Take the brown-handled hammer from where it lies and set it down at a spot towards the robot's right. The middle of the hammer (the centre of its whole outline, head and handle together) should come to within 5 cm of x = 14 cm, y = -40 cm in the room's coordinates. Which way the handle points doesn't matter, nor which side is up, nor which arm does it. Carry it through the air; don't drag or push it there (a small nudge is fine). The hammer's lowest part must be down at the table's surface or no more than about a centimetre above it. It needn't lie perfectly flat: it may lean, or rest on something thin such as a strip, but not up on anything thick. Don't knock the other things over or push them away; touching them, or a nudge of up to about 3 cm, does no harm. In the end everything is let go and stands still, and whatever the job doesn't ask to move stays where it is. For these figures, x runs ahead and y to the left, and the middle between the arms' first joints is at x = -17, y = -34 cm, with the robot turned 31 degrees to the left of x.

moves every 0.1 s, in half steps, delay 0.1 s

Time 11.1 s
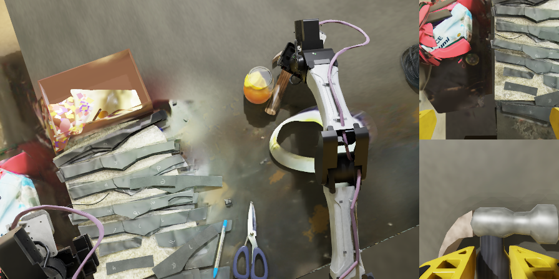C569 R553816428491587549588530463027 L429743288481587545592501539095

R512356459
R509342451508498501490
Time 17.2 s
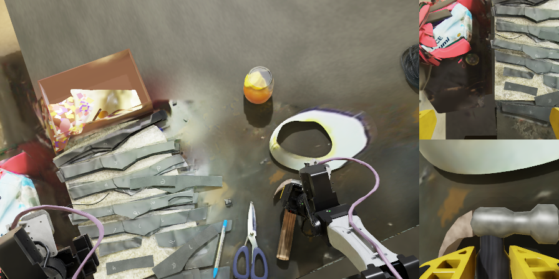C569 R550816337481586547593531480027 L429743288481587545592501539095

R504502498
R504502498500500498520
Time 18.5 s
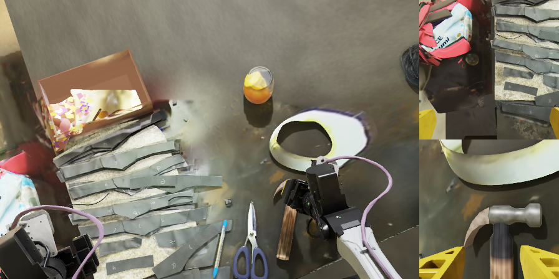C569 R551800337481582553592533481045 L429743288481587545592501539095

R509430467482498496500
R509454467482498496500
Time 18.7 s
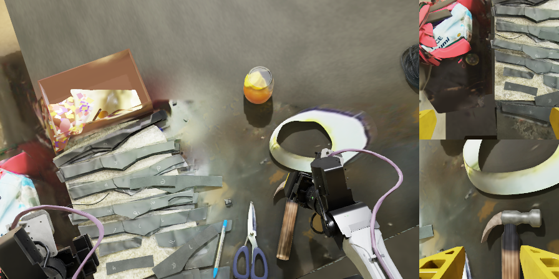C569 R551790337481582554592534481045 L429743288481587545592501539095

R508478473485498495500
R502488480490498497500
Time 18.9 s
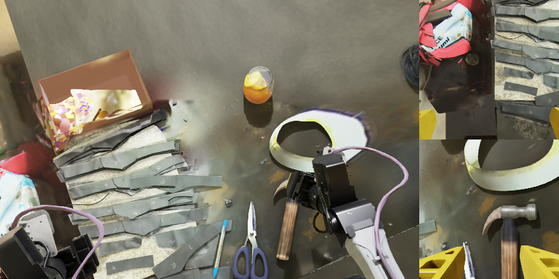C569 R551787335482584551593532480045 L429743288481587545592501539095

R501492488494498499500
R502490496
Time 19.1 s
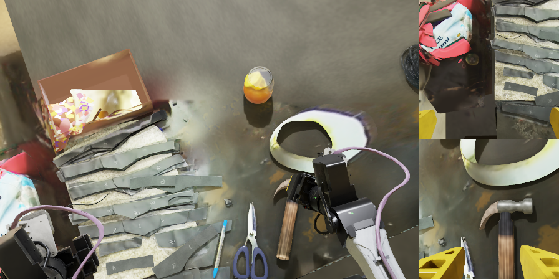C569 R552787333483586548593530479045 L429743288481587545592501539095

R500486500
R498484502
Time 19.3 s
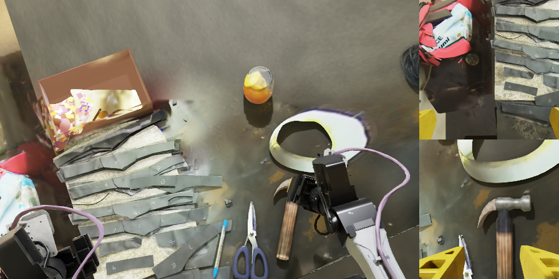C569 R552787333483586547593530479045 L429743288481587545592501539095

R498486502
R498492502
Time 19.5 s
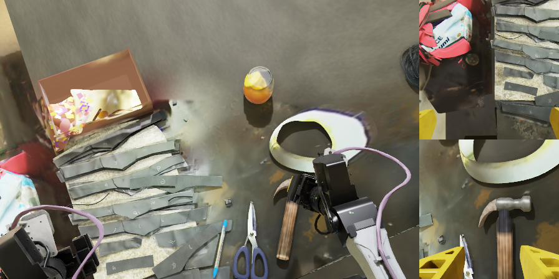C569 R552786333483586548593530479045 L429743288481587545592501539095

hold
hold
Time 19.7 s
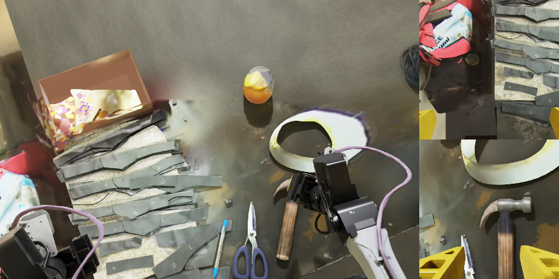C569 R552785333483586548593530480045 L429743288481587545592501539095

hold
hold
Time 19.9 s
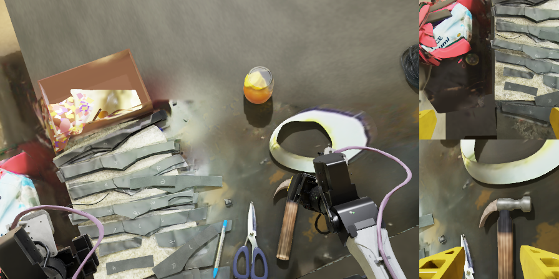C569 R552785333483586548593530480045 L429743288481587545592501539095

hold
hold
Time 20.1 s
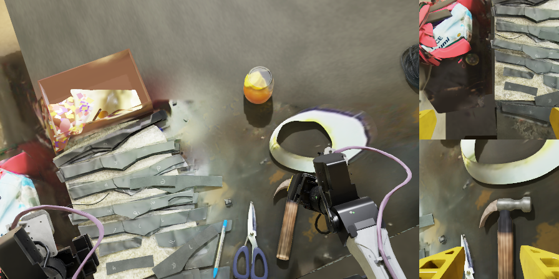C569 R552785333483586548593530480045 L429743288481587545592501539095

hold
hold
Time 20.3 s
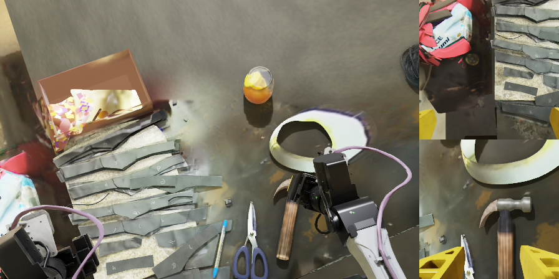C569 R552785333483586548593530480045 L429743288481587545592501539095

hold
hold
